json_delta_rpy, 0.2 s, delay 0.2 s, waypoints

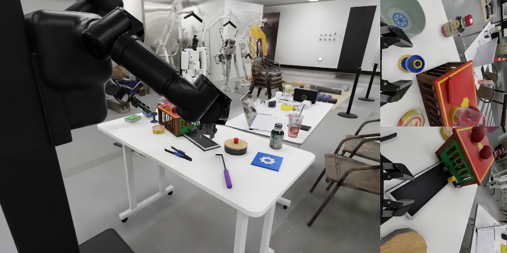R 496 -161 73, 48 50 -72, 62 -77 -13, 43. L 530 374 87, 66 -39 -64, -51 -86 -1, 70. Camera -326 -869 542, 66 66 -36, 70 -71 0

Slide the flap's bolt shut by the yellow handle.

{"right": {"position": {"x": 30.6, "y": 45.6, "z": 5.7}, "rotation": {"roll": 0.2, "pitch": -1.1, "yaw": 1.0}}, "left": {"position": {"x": -0.7, "y": -0.4, "z": 0.6}, "rotation": {"roll": 0.0, "pitch": 0.1, "yaw": -0.1}, "grip": 0.66}}
